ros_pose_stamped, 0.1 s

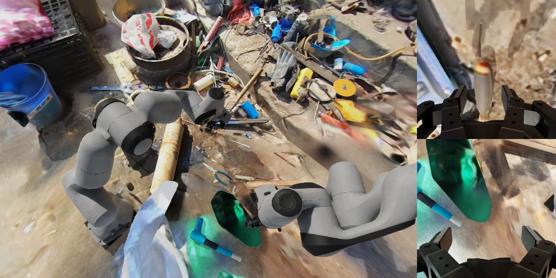R -83 -162 307, 2 -1 -100, 27 -96 1, 85. L 446 26 64, 6 7 -100, -91 42 -2, 44. Camera -229 26 1253, 45 1 -89, 0 -100 -1
right_pose: {position: {x: -0.0833, y: -0.1616, z: 0.3072}, orientation: {x: 0.991, y: 0.135, z: 0.009, w: 0.005}}
right_gripper: {position: 0.0850}
left_pose: {position: {x: 0.4463, y: 0.0259, z: 0.0644}, orientation: {x: -0.537, y: 0.843, z: 0.013, w: 0.042}}
left_gripper: {position: 0.0435}

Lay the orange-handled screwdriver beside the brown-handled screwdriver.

right_pose: {position: {x: -0.0832, y: -0.1616, z: 0.3071}, orientation: {x: 0.991, y: 0.135, z: 0.009, w: 0.005}}
left_pose: {position: {x: 0.4480, y: 0.0269, z: 0.0558}, orientation: {x: -0.538, y: 0.842, z: 0.011, w: 0.044}}
